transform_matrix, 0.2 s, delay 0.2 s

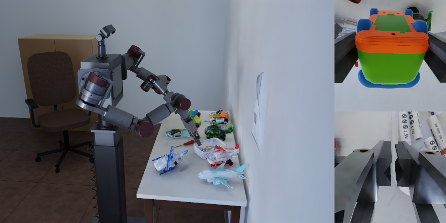R 520 -54 54, 36 30 -88, 54 -84 -7, 4. L 449 139 147, 71 -32 -63, 41 91 0, 60. Camera 515 -1774 879, -10 93 -34, 99 11 0
right matrix: 0.761 0.541 0.358 0.520 0.454 -0.839 0.301 -0.054 0.463 -0.067 -0.884 0.054; gripper: 0.004
left matrix: -0.575 0.409 0.709 0.449 0.259 0.913 -0.317 0.139 -0.776 0.001 -0.631 0.147; gripper: 0.060

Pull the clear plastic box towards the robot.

right matrix: 0.770 0.532 0.352 0.465 0.442 -0.843 0.306 -0.060 0.459 -0.080 -0.885 0.053; gripper: 0.000
left matrix: -0.584 0.361 0.727 0.492 0.222 0.932 -0.285 0.055 -0.781 -0.005 -0.625 0.149; gripper: 0.049
